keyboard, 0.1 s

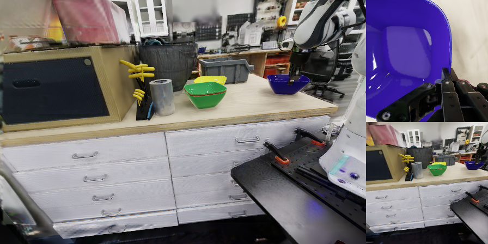R 548 226 782, 12 95 29, -35 31 -89, 3. Camera 308, -4 47 88, 100 8 0

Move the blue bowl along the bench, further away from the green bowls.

> x2
